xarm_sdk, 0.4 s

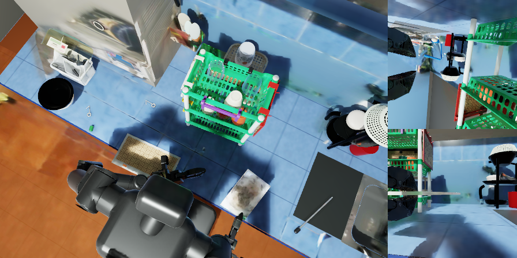R 175 -315 105, 100 3 -1, -1 -1 -100, 6. L 276 -60 148, 64 -75 16, 0 21 98, 26. Camera 124 -81 1435, 24 12 -96, 46 -89 0
right.set_servo_cartesian([174.9, -315.2, 105.4, -90.9, -0.5, -88.0])
right.set_gripper_position(55)
left.set_servo_cartesian([275.6, -60.3, 148.1, 80.7, 7.4, 39.0])
left.set_gripper_position(237)

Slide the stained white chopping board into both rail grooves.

right.set_servo_cartesian([245.1, -266.7, 148.0, -84.9, -4.4, -94.6])
right.set_gripper_position(0)
left.set_servo_cartesian([267.0, -113.8, 139.3, 79.3, -2.4, 34.1])
left.set_gripper_position(243)
